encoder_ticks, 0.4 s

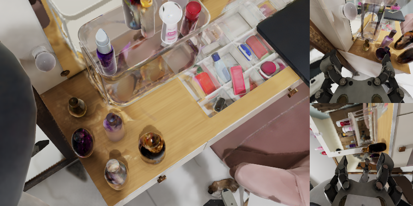R joints -119 -57 94 -97 37 -21 47, 300 -215 139, 70 71 -3, -14 10 -99, 91. L joints 138 -83 -90 -115 86 -6 19, 257 232 127, 96 -15 -24, -15 -99 3, 121. Camera 147 -145 953, 32 16 -93, 45 -89 0
698,1395,3117,941,2474,1805,2578,91,3619,1098,1029,745,3032,1980,2269,121

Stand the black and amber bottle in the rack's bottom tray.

673,1409,3107,864,2570,2013,2524,91,3619,1098,1029,745,3032,1980,2269,121
